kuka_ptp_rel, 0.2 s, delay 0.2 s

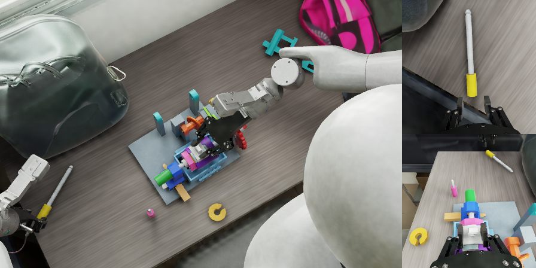R joints 41 39 -80 -79 35 -9 42, 342 22 122, -5 89 -45, 100 6 0, 27. L joints -35 59 56 -63 -12 22 -54, 412 433 59, 14 -18 -97, -83 -55 -2, 33. Camera 52 198 1220, 27 -16 -95, -51 -86 0

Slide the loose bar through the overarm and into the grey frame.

R: PTP_REL {A1 3.42, A2 3.25, A3 -0.01, A4 -2.84, A5 -1.95, A6 3.69, A7 2.30}
R: GRIP(32.2)
L: PTP_REL {A1 0.14, A2 0.16, A3 -0.14, A4 -0.29, A5 -0.16, A6 0.02, A7 0.22}
L: GRIP(33.7)
